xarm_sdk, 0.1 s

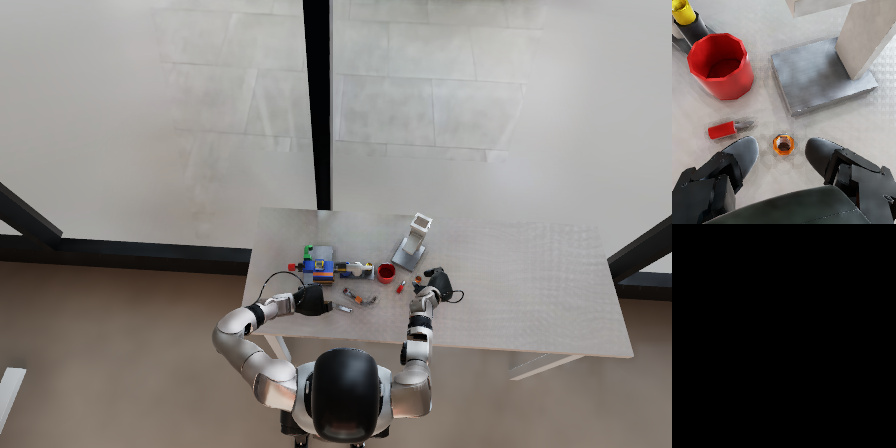R 385 -235 41, 46 45 -76, 70 -72 0, 38, tips -13 59 129, -14 105 127, -47 42 59. L 279 97 59, 36 -2 -93, -5 -100 0, 26, tips 7 66 124, 8 100 131, 45 42 56. Camera -99 14 1254, 48 3 -88, 6 -100 1
right.set_servo_cartesian([384.9, -234.7, 41.3, 179.9, -40.3, 44.3])
right.set_gripper_position(340)
right.move_thumb(-12.7, 58.7, 129.3)
right.move_index(-13.7, 105.3, 126.7)
right.move_middle(-47.4, 41.9, 59.0)
left.set_servo_cartesian([278.6, 97.1, 59.1, -179.8, -21.3, -3.1])
left.set_gripper_position(233)
left.move_thumb(6.5, 66.5, 124.2)
left.move_index(7.6, 100.1, 130.7)
left.move_middle(45.1, 41.8, 55.6)

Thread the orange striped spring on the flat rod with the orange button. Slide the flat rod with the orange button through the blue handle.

right.set_servo_cartesian([384.8, -234.6, 41.0, 180.0, -40.3, 44.2])
right.set_gripper_position(316)
right.move_thumb(-12.7, 58.8, 129.3)
right.move_index(-13.6, 104.9, 126.7)
left.set_servo_cartesian([280.2, 99.3, 51.0, -178.4, -22.4, -7.6])
left.set_gripper_position(292)
left.move_thumb(6.3, 67.1, 124.1)
left.move_index(7.5, 99.6, 130.5)
left.move_middle(45.1, 41.8, 55.5)
